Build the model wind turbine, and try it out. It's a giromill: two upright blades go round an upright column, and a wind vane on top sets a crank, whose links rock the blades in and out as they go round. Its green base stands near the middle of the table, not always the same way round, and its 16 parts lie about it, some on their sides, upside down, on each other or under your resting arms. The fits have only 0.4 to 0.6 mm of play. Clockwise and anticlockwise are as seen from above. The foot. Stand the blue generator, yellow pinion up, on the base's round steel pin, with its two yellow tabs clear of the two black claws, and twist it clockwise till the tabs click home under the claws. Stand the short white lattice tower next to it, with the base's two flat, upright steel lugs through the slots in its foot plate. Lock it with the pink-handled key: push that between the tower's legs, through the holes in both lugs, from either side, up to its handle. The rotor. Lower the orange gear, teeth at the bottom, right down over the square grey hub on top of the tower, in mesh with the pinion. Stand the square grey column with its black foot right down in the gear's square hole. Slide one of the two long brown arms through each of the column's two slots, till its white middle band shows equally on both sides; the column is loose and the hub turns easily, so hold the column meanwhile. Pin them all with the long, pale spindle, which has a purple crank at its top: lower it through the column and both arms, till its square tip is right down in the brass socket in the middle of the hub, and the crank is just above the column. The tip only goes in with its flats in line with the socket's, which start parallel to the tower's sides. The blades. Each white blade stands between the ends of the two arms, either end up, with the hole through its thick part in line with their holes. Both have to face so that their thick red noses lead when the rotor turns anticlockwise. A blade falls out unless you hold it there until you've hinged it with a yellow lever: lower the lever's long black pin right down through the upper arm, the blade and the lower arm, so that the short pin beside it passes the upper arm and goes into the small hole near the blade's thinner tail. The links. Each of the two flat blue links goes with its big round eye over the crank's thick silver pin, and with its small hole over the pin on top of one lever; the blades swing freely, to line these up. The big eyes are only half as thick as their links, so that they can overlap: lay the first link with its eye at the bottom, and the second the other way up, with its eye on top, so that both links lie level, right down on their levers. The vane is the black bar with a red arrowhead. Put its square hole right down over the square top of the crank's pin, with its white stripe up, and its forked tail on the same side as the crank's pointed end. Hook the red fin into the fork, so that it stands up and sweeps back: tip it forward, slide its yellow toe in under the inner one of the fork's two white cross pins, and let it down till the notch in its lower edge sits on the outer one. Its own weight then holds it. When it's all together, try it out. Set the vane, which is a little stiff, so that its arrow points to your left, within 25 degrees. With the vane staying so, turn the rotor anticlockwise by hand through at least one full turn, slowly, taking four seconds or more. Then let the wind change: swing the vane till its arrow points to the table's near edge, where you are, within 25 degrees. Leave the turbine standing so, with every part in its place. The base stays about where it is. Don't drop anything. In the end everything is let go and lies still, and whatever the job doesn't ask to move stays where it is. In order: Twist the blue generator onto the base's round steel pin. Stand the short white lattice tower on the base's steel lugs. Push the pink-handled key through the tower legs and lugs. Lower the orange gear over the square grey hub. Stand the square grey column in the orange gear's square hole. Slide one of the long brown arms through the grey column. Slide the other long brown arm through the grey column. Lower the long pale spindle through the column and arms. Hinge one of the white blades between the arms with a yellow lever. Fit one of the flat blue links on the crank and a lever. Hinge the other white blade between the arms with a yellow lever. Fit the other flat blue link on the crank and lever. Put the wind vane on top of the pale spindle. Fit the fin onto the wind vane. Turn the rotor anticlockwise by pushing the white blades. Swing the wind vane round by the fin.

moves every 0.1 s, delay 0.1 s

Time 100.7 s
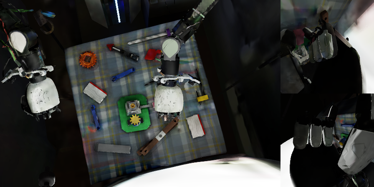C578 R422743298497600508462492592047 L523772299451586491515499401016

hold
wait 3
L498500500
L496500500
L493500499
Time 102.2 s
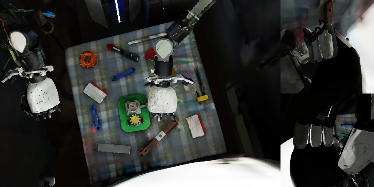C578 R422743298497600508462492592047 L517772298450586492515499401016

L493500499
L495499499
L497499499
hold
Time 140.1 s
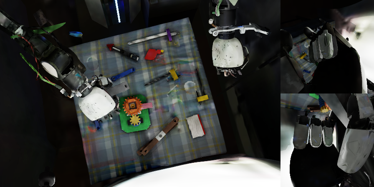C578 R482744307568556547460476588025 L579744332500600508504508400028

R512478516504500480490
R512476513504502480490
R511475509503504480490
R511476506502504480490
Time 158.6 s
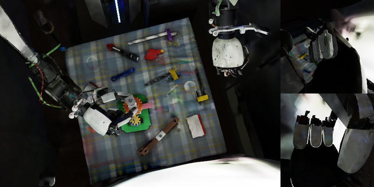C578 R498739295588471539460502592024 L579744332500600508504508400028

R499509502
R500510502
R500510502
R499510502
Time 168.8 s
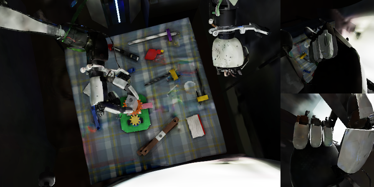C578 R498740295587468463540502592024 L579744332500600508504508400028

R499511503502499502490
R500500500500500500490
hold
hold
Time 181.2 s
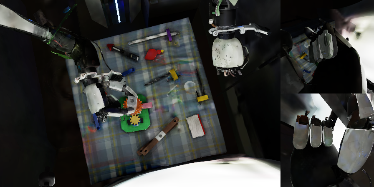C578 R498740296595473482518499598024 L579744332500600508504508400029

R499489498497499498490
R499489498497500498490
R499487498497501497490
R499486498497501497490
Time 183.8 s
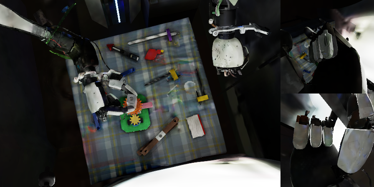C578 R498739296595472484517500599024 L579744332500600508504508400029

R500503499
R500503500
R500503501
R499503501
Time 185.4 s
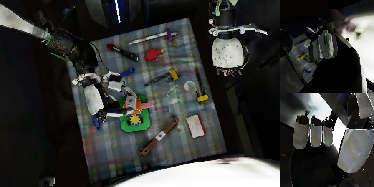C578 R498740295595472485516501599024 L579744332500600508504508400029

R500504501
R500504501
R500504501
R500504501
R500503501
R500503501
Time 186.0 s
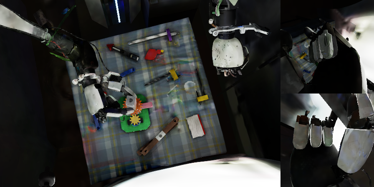C578 R498740295595471485516501599024 L579744332500600508504508400029

R500503501
R500503501
R500502501
R500502500
R500502500
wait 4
R500501501
R501500501
hold
R501499501
hold
hold
R500499501
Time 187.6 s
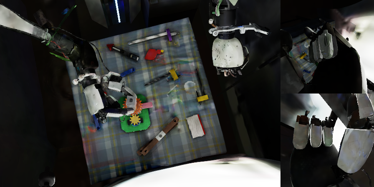C578 R498740295595472485516501599024 L579744332500600508504508400029

R500499502
R501499502
R501499502
R501500502
R501500503
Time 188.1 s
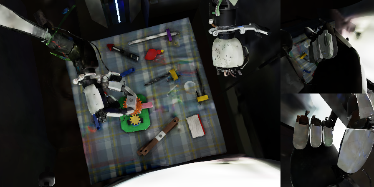C578 R498740296595472484517501599024 L579744332500600508504508400029

R501500503
R501500503
R502500504
R502500503
R502500503
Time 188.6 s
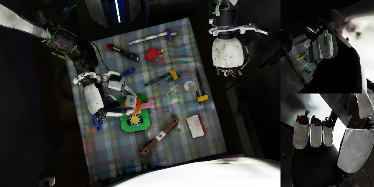C578 R498740296595472484517502599024 L579744332500600508504508400029

R502500503
R502500502
R502500502
R502500502
R502500502
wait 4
R499496499
R497492496498501500490
R496490494498502499490
R494484490497504498490
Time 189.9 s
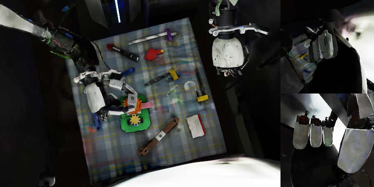C578 R498741297595473485516500599024 L579744332500600508504508400029

R495484488501506500490
R496485488505506502490
R496486489508506502490
R496485489509507501490
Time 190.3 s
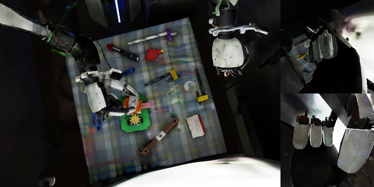C578 R499740296596480478520491598024 L579744332500600508504508400029

R495486489508507501490
R495487488507507501490
R494490488503506500490
R494493489499504498490
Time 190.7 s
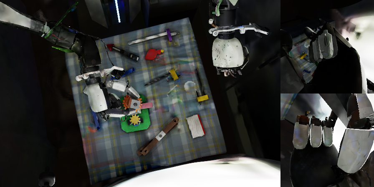C578 R500740296595486473525481595024 L579744332500600508504508400029

R493493489497504499490
R493492489497504500490
R492491488497504499490
R492491488497504499490
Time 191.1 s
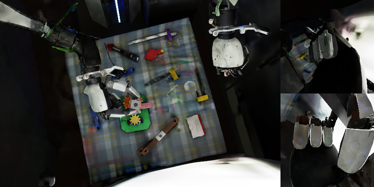C578 R500740296595486472524479595024 L579744332500600508504508400029

R491491488496504500490
R491491488496504500490
R493493491497503500490
R496495494
R498496496
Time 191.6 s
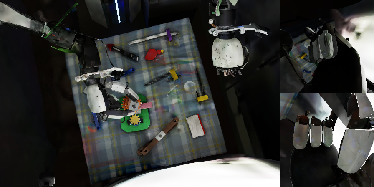C578 R498739294594486470527481594024 L579744332500600508504508400029

R500497498
R500498499
hold
hold
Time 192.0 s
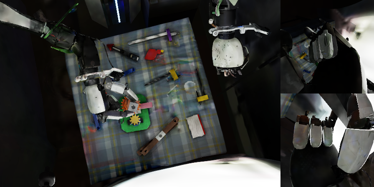C578 R498739294594486470527481595024 L579744332500600508504508400029

hold
R500500500500501498490
R499500501499501498490
R499501502498500498490
R500501502
R500501502498500498490
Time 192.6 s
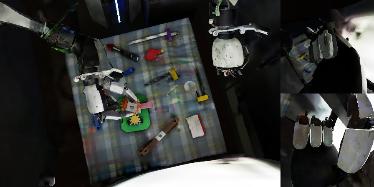C578 R498738293594482470527482595024 L579744332500600508504508400029

R500500502498501497490
R499501502498501497490
R500501502498501497490
R500501502
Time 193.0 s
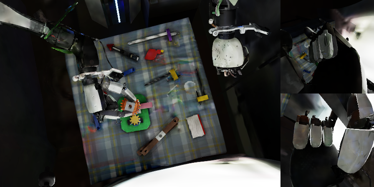C578 R497738293593478469528484595024 L579744332500600508504508400029

R500501502498500498490
R500500502498500497490
R499501502498501497490
R500501502498501497490
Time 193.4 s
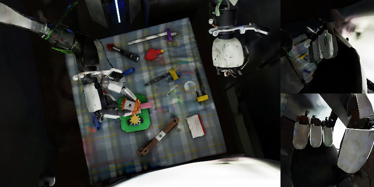C578 R497738294592475469528486595024 L579744332500600508504508400029

R500501502498501497490
R500501502498500497490
R500501502498500498490
R500502501
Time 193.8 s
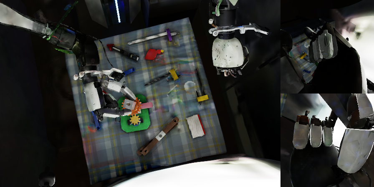C578 R496738294591471469528487595024 L579744332500600508504508400029

hold
R500502501
hold
hold
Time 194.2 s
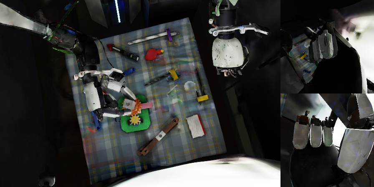C578 R496739294591471469528488595024 L579744332500600508504508400029

hold
hold
hold
R501501500501500499490
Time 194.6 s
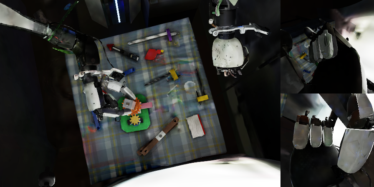C578 R496739294590471469528488595024 L579744332500600508504508400029

R501501499502500499490
R502502499503499499490
R503501499
R502500499
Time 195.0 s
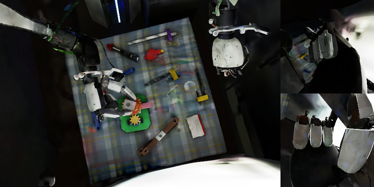C578 R497739294590471469528485595024 L579744332500600508504508400029

hold
R501501500
hold
hold
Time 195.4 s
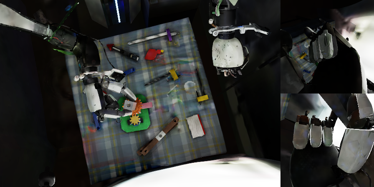C578 R497739294590470469528485595024 L579744332500600508504508400029

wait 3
R500500501501499500490
R501500501502499501490
R501499500
R501498500502498501490
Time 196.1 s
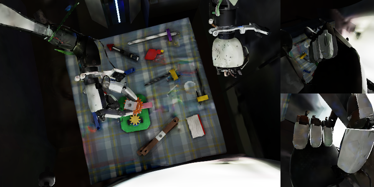C578 R498739294591471469527484595024 L579744332500600508504508400029

R500499501501496501490
R500499500501496500490
R499500500500496500490
R499499499500496500490
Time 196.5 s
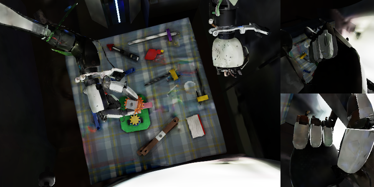C578 R499740295592471474521482596024 L579744332500600508504508400029

R497500498
R497501498
R498501499
R499501499
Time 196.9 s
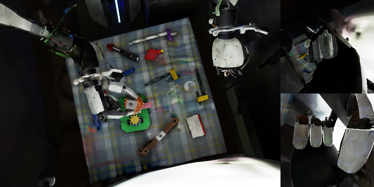C578 R498740295593471476519482596024 L579744332500600508504508400029

R499502499
R499502499
R500502500
R499502500
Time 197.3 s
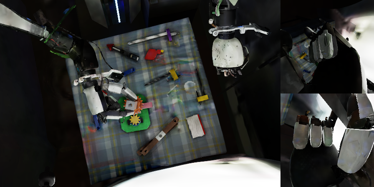C578 R498740294593471476520482596024 L579744332500600508504508400029

hold
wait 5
R500501499
hold
R500501499
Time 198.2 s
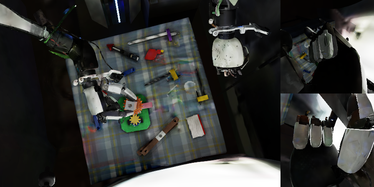C578 R498740294593471476520483596024 L579744332500600508504508400029

R500502500
hold
R500502500
hold
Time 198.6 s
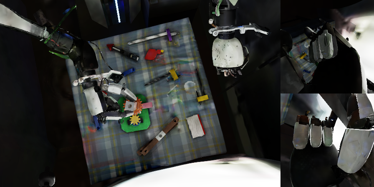C578 R498740294593471476520483596024 L579744332500600508504508400029

R500502500
R500502500
R500502499
hold
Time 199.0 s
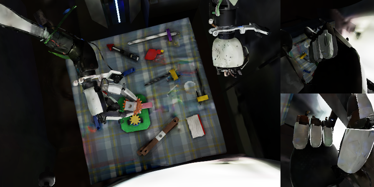C578 R498741294593471476520483597024 L579744332500600508504508400029

hold
hold
hold
R500501501498499501490
R500501502497499501490
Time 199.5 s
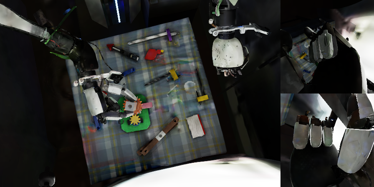C578 R498741294593471477519484597024 L579744332500600508504508400029

R500501503496499501490
R501501503495500501490
R501501503495500502490
R501501503496499502490
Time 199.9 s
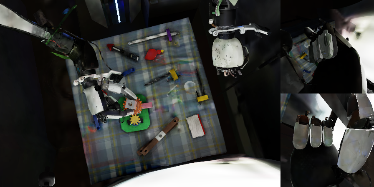C578 R498742295593471478519489597024 L579744332500600508504508400029

R501501503496499501490
R501500502496499501490
R501501502496499501490
R500501502496500501490
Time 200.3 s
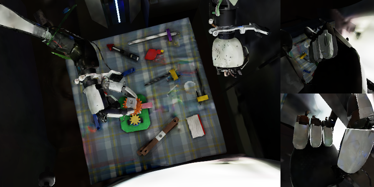C578 R498742296594472481518494598024 L579744332500600508504508400029

R500501502496500501490
R501500503496499501490
R501501502
R500502501
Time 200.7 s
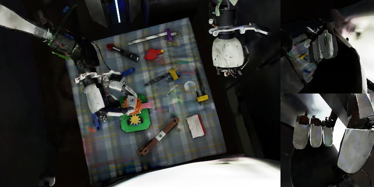C578 R498743297595473483518499598024 L579744332500600508504508400029

R500503501
R500503501
R500503501
R501504501
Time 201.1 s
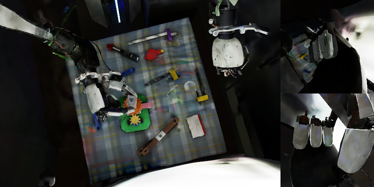C578 R498743297594472483517500598024 L579744332500600508504508400029

R501504501
R500503501
R500503501
R500503501
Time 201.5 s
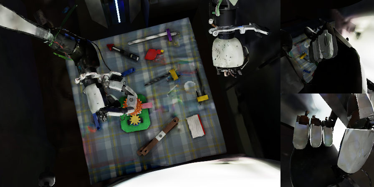C578 R498743296594471483518500598024 L579744332500600508504508400029

R500503501
R500503501
R500502501
R500502501
R500502501
R500502501
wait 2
R500499500
R500497500500500499490
R500498500500495499490
R500498499500490500490
R500499500500488501490
R499499500500487501490
R499499500499487500490
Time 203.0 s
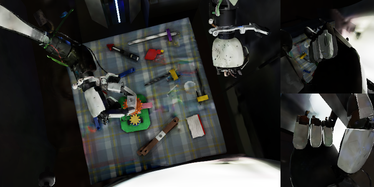C578 R498743296596471496504499600024 L579744332500600508504508400029

R499499499499487501490
R499499499499487501490
R499499499499487501490
R499500499498487501490
